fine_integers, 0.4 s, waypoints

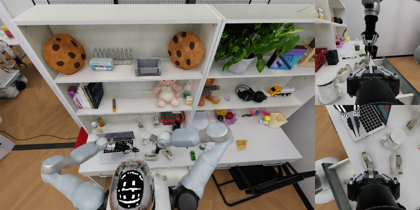R 376 -88 148, 11 20 -97, 91 -41 2, 15. L 387 49 160, -12 -96 -26, -99 12 0, 11. Camera -108 -64 1288, 65 -4 -75, -4 -100 2
37593,-8787,14797,-25349,-16374,-3068,1524,38679,4945,16030,12973,-14708,9922,1060

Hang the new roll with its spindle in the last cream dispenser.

38008,-8553,13823,-22466,-19956,-2281,0,38729,4973,16008,12977,-14693,9912,976
